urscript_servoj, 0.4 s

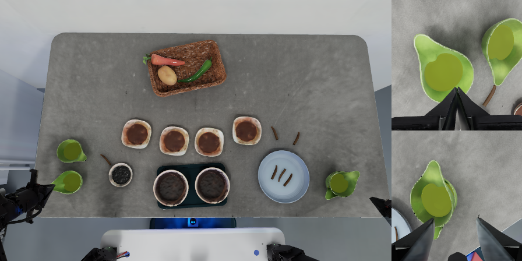R joints -72 102 89 -72 -26 -25, 183 -599 137, 41 8 -91, -64 -68 -35, 44. L joints 45 87 66 -59 19 -32, 251 466 109, 33 -12 -94, 91 -25 34, 0. Camera 303 -6 853, 18 -1 -98, -1 -100 1
servoj([-1.2586, 1.7777, 1.5477, -1.2568, -0.4601, -0.4357]) # right
rq_move(128) # right
servoj([0.7829, 1.5101, 1.1576, -1.0324, 0.3273, -0.5546]) # left
rq_move(255) # left

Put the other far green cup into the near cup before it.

rq_move(124) # right
servoj([0.7472, 1.5915, 1.2582, -1.0529, 0.3178, -0.5397]) # left
rq_move(194) # left
